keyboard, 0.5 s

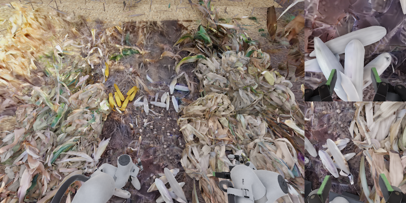R 413 962 179, -35 90 28, 94 35 5, 91. L -189 1203 222, -7 100 -3, 39 0 -92, 70. Camera 1547, 0 79 61, 100 0 0

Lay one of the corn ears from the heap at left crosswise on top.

-
